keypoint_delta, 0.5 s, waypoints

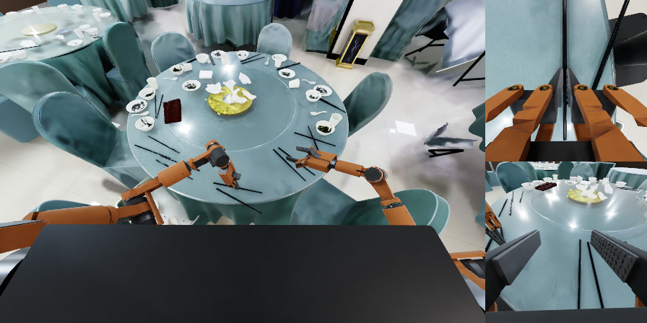R 243 646 462, -62 49 62, 70 -2 71, 71. L -27 802 357, 24 97 -6, -21 -1 -98, 5. Base. Camera 823, 1 84 54, 100 -1 0

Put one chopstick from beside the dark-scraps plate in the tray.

R500500500497500497504499503 L501468500501500506499500496 B500500500
